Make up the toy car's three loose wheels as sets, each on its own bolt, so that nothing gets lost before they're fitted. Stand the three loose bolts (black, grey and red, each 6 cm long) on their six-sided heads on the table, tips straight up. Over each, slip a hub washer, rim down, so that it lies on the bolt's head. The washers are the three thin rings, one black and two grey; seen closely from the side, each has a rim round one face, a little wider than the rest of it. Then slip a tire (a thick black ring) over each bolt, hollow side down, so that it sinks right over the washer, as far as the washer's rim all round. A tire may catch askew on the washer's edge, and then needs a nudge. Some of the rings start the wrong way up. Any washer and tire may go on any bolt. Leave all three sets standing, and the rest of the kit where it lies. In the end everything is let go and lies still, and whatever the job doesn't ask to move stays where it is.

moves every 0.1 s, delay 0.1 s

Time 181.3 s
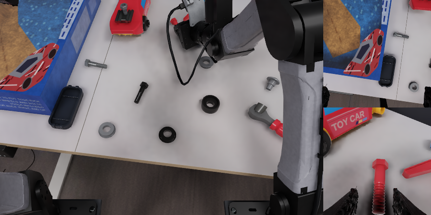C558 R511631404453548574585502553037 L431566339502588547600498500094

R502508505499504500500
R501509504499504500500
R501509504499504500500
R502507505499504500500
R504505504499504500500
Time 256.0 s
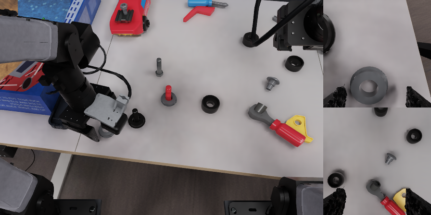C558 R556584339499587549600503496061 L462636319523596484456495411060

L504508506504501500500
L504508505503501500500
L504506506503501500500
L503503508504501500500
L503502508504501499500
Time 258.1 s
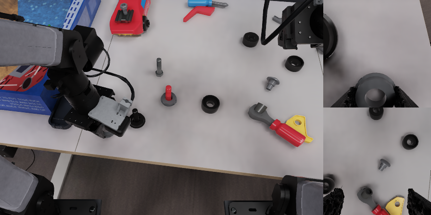C558 R564590345498588548600502501065 L463639320523596487455499411039

R522526524501490499500 L498484493496499501490
R523527524500491499500 L497478490495498501490
R524530523499491500500 L500465497496495501490
R524530523499491500500 L504455503498491501490
R524528522500491500500 L506452506498490501490
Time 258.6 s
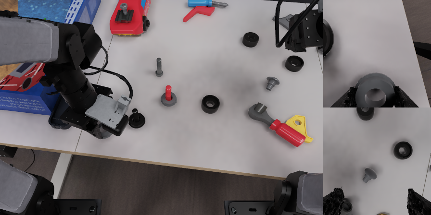C558 R573601354495590544600501509065 L463632320522596485457496410039

R523525523501491500500 L510455510498488500490
R524522524501491500500 L513459513497487500490
R525520526502492500500 L516460518498486500490
R519511521503494500500 L513471513497489500490
R517509519503495500500 L515480516496490500490
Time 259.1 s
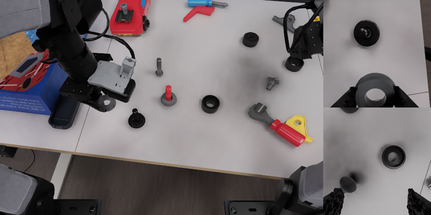C558 R582613361492591540599502516065 L468616328525597493471500404039

R516510519502495500500 L517485521495489500490
R520515521502495500500 L523483531497489500490
R516514515501496501500 L519484525499491499490
R509512510501498502500 L519488526499491499490
R503508508 L520491528498491499490
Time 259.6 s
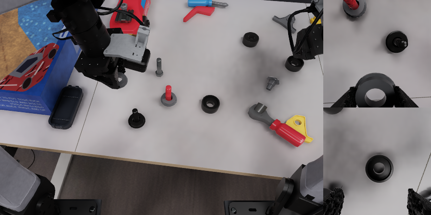C558 R587619365491592538598502519065 L473612337525597494481499402039

R501509508501499502500 L525491537498490499490
R500508506 L520494527499492499490
R499507504 L519497525499493500490
R500504503 L521499528499493500490
R500502503 L524501537499493500490
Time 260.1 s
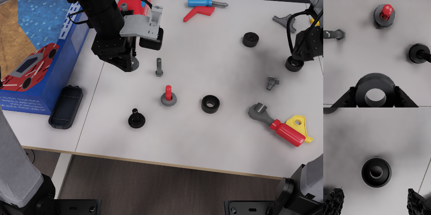C558 R587621366491592539598502519065 L480610348526596496490499401039

R500502502 L519502528499494500490
R500500502 L516503522499495500490
R500499502 L514501518500496500490
L516501520500496499490
L514503518500497499490
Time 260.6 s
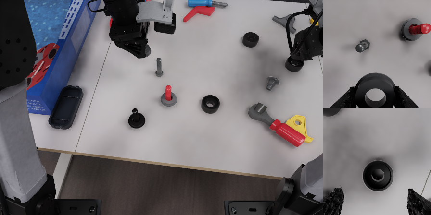C558 R587621367489591539598503520065 L486612358526596498495499400039

L513503515
L512502513500498500490
L510500510
L510502506
L509505503
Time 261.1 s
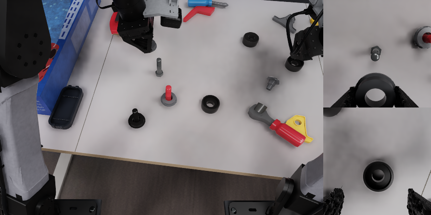C558 R587621367489591539598503520065 L489613362527596499497499400039

L511507503
L511509503
L510508504
L508507505
L507506506
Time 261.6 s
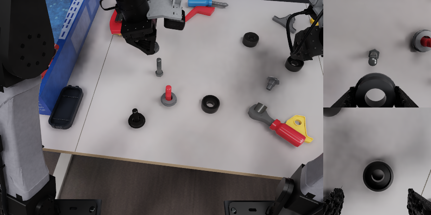C558 R587621367489591539598503520065 L490613361526597498498498400039

L506506506
L506506506
L506506506
L506504506
L505501505
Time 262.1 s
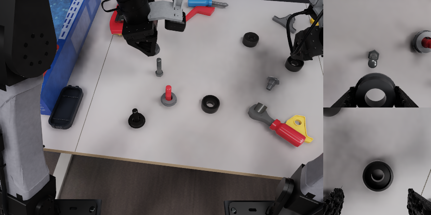C558 R587621367489591539598503520065 L491616361526597496498497400039

L503497505
L502496504
L501496503
L501497502
L500498501
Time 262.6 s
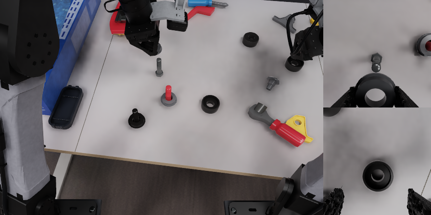C558 R587621367489591539598503520065 L492615362526596498498499400039

hold
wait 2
L503506500
L507510501500500499490
L508512501
L507515499
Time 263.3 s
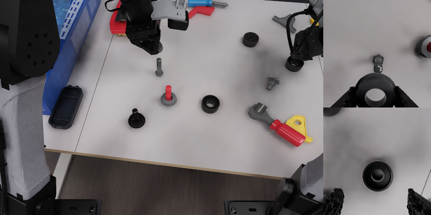C558 R587621367489591539598503520065 L493616363527596499498500400039

L505517497
L504518496
L503520495
L502517494
L500517493497500501490
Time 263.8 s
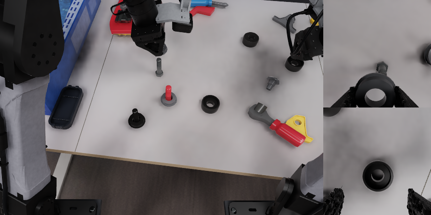C558 R587621367489591539598503520065 L495619364528596500498501400039

L498517493497500501490
L498516493497501502490
L498513493497501501490
L498511494497500501490
L498510494497500501490
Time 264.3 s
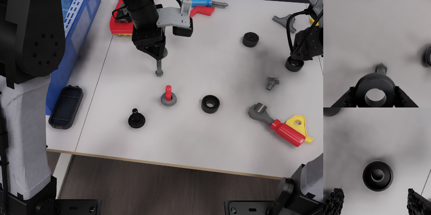C558 R587621367489591539598503520065 L495620364528596500498501400039

L498511493497500501490
L498511493497501501490
L498509494
L500505497
L500502498
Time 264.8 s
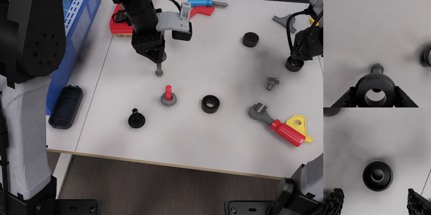C558 R587621367489591539598503520065 L494623362527596498498498400039

hold
hold
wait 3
R502506503501500499500 L501501500
R503512507502500499500 L501504499499500500490
R503521509 L501507499498500501490
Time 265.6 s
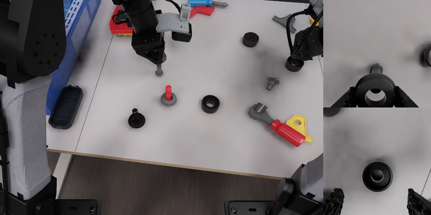C558 R587622368489591540598503520065 L494623362526596498498498400039

R502527508 L501510499
R499529505 L502515501
R496529502 L503517504501500500490
R495524500499500501500 L502519504
R494518499 L501518503
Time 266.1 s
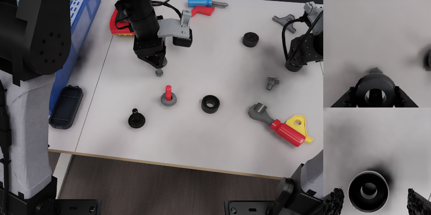C558 R589631371490591541598502520065 L495629362526597496497497400039

R494514498 L501515504502499499490
R493511496 L501512504
R493510495 L500510504
R493509495497500501500 L500509503
R493509494497500502500 L500507503
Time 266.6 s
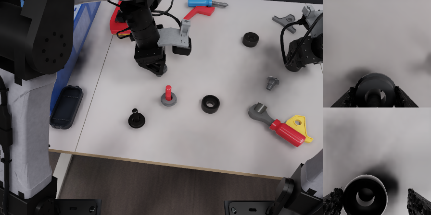C558 R589632372490590542598501520065 L495634362526596497497498400039

R493509494497500502500 L500508502
R494508495 L499509502
R494507495 L499507501
R495506495 L499505502
R495504496 L499502502
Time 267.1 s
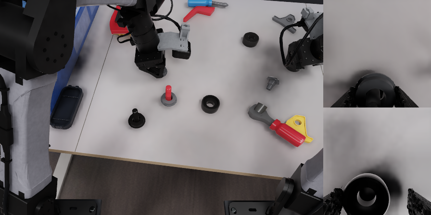C558 R589634371489591540598503520065 L495636361526596497497498400039

R496502499 L499501502
R497501500 L499501501
R498500500 L499501501
L499501501
L499501501
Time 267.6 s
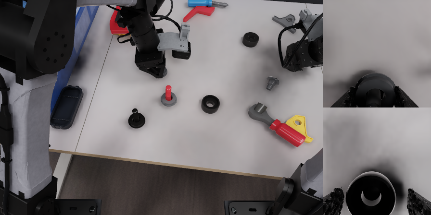C558 R588634370489591540598503520065 L495636361527596497497498400039

hold
hold
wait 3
R500500500500500500460 L499499501
R500500500500500500460 L499498501
R500500500500500500460 L500498501500500500523
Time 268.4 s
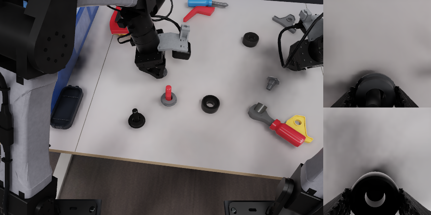C558 R588634370489591540598503520044 L495637361527596497497498400039

R500500500500500500460 L500498501501500500523
R498490499500501501460 L501498502501500500521
R496479499500501502460 L500498502
R485469500505504508490 L499489499499500500500
R476457504512507512490 L498479496498500501500
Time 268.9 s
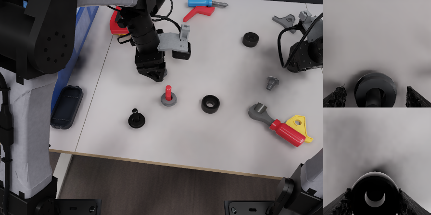C558 R587634369487592537598506518044 L495637361527596497497498400061

R468453504517508516490 L500465499499499498500
R464456504519508518490 L501452502501497496500
R472465507517507515490 L501454501501497495500
R470468508517507516490 L503454502503493489512
R466465507519507518490 L506453505506490482512
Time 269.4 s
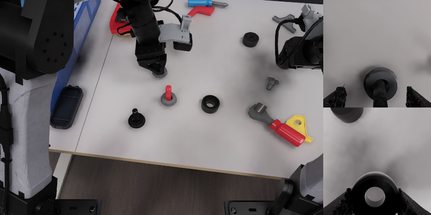C558 R575626366475584549597524509044 L496630363528596498500498400066

R460461504520507521490 L508454506507488477506
R458457505520506523490 L510459507509487474500
R471460511518504517490 L511467508508491479500
R471461510517503518490 L513468509508491478500
R468461507516502521490 L513466510509491475500
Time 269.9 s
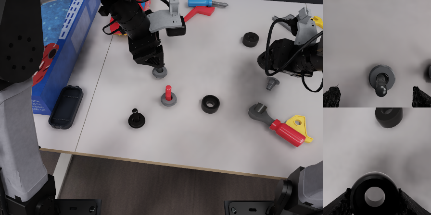C558 R561620363460569561588548504044 L496623364547588509516501401072

R460460502515500524490 L510464507510490472500
R457457502515499526490 L509458508511490470500
R456455502515498526490 L511454508513491468500
R456455500513496527490 L511453507514493468500
R456454500512495527490 L510452504514495468500
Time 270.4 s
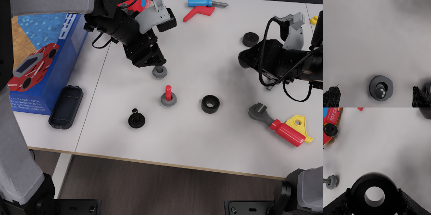C558 R547616359443552564571570505044 L496620362565573520531499405072

R457453499511493527490 L508450503514496467500
R457454498510491527490 L506449500515498467500
R457453496509490526490 L504448496515500467500
R457453495507489525490 L502446492515503468500
R457456493505487525490 L501444489516505468500
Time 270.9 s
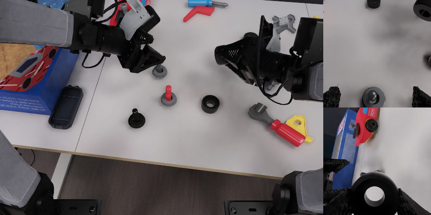C558 R530608356425531559544590509044 L496615360582548530538493408072

R457459492503486524490 L498443483517508469500
R457463490500485523490 L495444477518510470500
R458464489499484521490 L490444470519514473500
R462465490500484518490 L488446466519515476500
R473469492502487514490 L490450470519514482500
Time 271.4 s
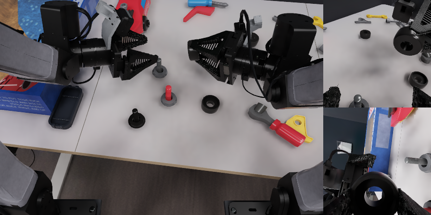C558 R513601352409512541514599504044 L492606352595515528530487406072

R477470494502488512490 L493456472518513487500
R479469496504490511490 L495462476517511490500
R479470497505490510490 L495469478515509492500
R482471499506491508490 L496474481513507494500
R488471502508493507490 L497479485511505496500
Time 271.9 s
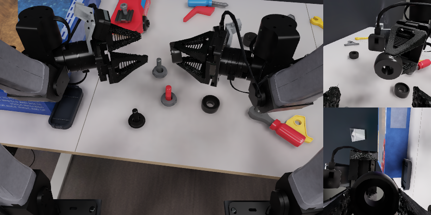C558 R506599349405504530504600497044 L490599346598502522522494403072

R490473502508495506490 L500485489508504498500
R490477502508495505490 L503490492506503499500
R489480501508495504490 L505493494504502499500
R489481502508495504490 L507494495504502499500
R489481502508495504490 L508495495503502499500
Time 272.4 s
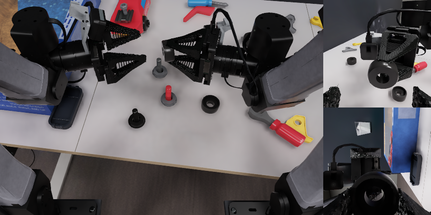C558 R502597349403501525499600494044 L490597345598500520520496402072

R492481503508496504490 L508497496503501500500
R495481504509498503490 L505496497503500500500
R497481504510499502490 L503496498503500500500
R498481504510499502490 L502496499503500500500
R498481504510499502490 L502496499503500500500
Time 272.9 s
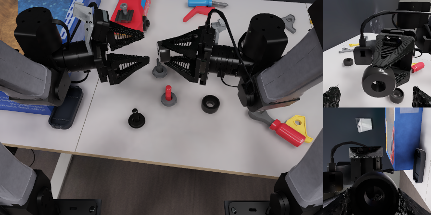C558 R500597348403499523497600493044 L491597344598500518518496402072

R498481505510499502490 L502496499503500500500
R499484504509499501490 L502496499503500500500
R499490501506499501490 L501496499503499500500
R500495499503500500490 L500496500503499500500
R500497499 L500496500503499500500
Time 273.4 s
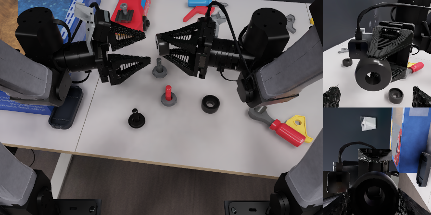C558 R500593349402496522496600500044 L492598344598500518518496402072

R500498500 L500496499
R500498500 L500496499
R500498500 L500496499
R500498500 L500498499
hold
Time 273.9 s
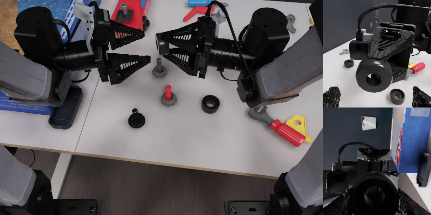C558 R500592349402496522496600502044 L492596344598499518518498402072

hold
hold
R500502500
hold
hold
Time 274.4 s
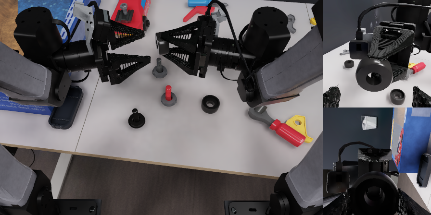C558 R500592349402496521496600501044 L492597344598499518518499402072

hold
hold
L506499504500498499500
L510499508500497499500
L510499508500497499500
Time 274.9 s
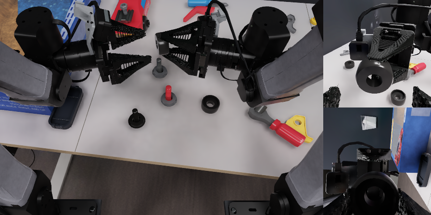C558 R500592349402496521496600501044 L494596344598499518518501402072

L509502509498497499500
L508503510497497499500
L510504509496498499500
L508504509496498499500
L508503509497499499500
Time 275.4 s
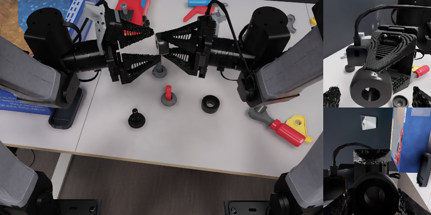C558 R500592349402496521496600501044 L498596344598498520520501402072

L508502508497500499500
L509501507
L506500508
L503499509
L501499510
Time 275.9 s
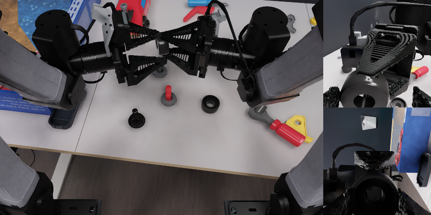C558 R500592349402496521496600501044 L500597344598498519519501402072

L501499509
L501499509
L501499509
L501500507
L500500504
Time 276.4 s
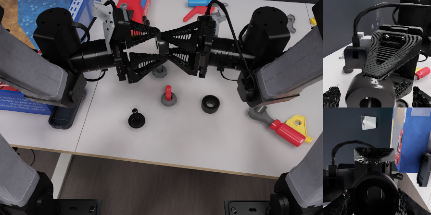C558 R500592349402496521496600501044 L500597346598498520520499402072

hold
hold
hold
hold
hold
L500500500500501500460
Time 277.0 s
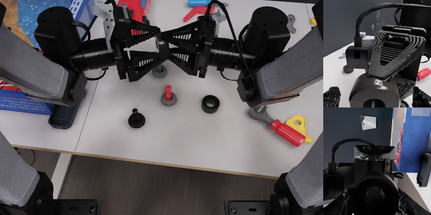C558 R500592349402496521496600501044 L500596346598498520520498402072

L500500500500501500460
L500500500500501500460
L500500499500501500460
L500500499500501500460
L500500499500501500460
